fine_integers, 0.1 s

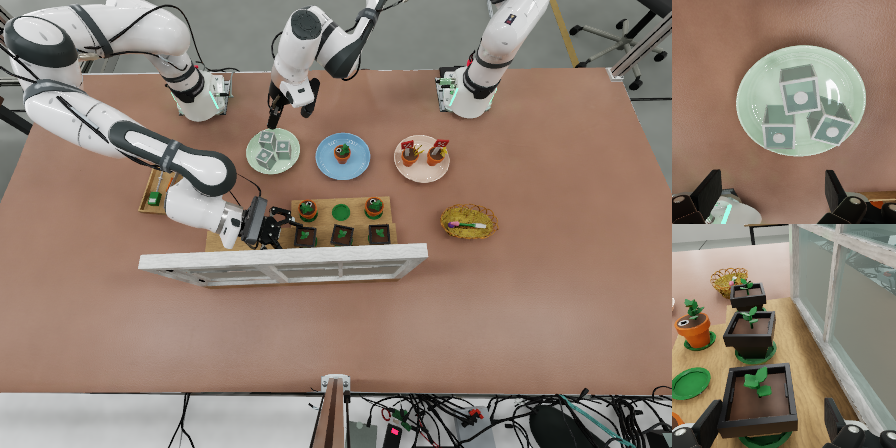R 585 -99 122, 14 85 -50, 98 -17 -1, 84. L 183 -192 174, -6 -41 -91, 99 -16 1, 86. Camera 823 26 935, -33 -2 -94, 0 100 -2
58508,-9938,12227,-17459,-14528,-9937,8395,18334,-19181,17382,21488,18243,-4584,8627

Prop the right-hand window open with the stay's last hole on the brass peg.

57030,-14857,14501,-18157,-14279,-9826,7573,18353,-19178,17383,21503,18241,-4583,8628
